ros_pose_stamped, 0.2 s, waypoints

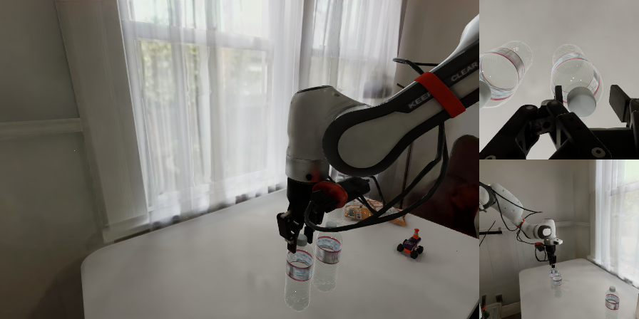R 474 249 188, 1 0 -100, 0 100 0, 53. Camera 176 628 536, 78 -55 -29, -58 -82 -1
pose: {position: {x: 0.4742, y: 0.2485, z: 0.1878}, orientation: {x: 0.002, y: 1.000, z: 0.001, w: 0.003}}
gripper: {position: 0.0528}

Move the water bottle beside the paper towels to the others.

pose: {position: {x: 0.4742, y: 0.2485, z: 0.2078}, orientation: {x: -0.001, y: 1.000, z: 0.000, w: 0.003}}
gripper: {position: 0.0541}
